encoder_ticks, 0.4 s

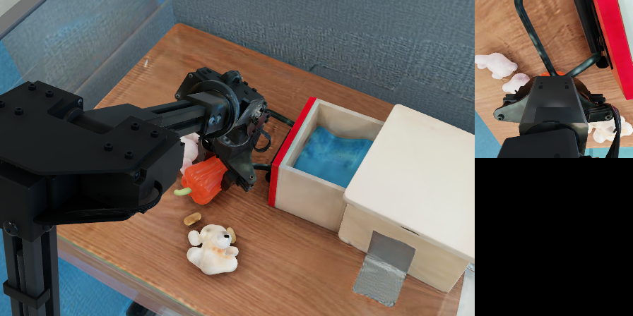R joints 7 21 18 19 47 13, 339 76 34, 7 23 -97, -32 -92 -24, 38. Camera 15 -157 603, 49 32 -81, 54 -84 0
2131,2284,2251,2265,2580,2196,38

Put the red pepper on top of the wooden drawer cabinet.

2139,2227,2271,2251,2619,2211,0
